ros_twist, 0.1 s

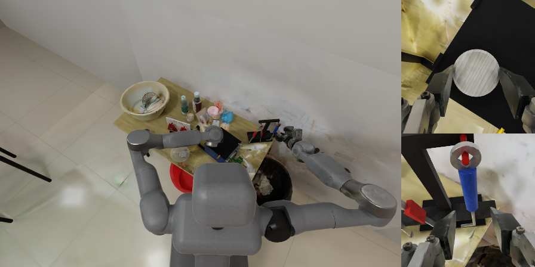R 558 -422 185, 72 8 -69, 11 -99 -1, 41. L 518 -22 167, 42 -8 -91, -17 -99 1, 50. Camera -101 48 1292, 51 2 -86, 2 -100 -1

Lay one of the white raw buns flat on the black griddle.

right_twist: {linear: {x: 0.000, y: 0.000, z: 0.000}, angular: {x: 0.00, y: 0.00, z: 0.00}}
right_gripper: {position: 0.042}
left_twist: {linear: {x: 0.005, y: -0.016, z: -0.034}, angular: {x: 0.02, y: 0.01, z: -0.04}}
left_gripper: {position: 0.043}
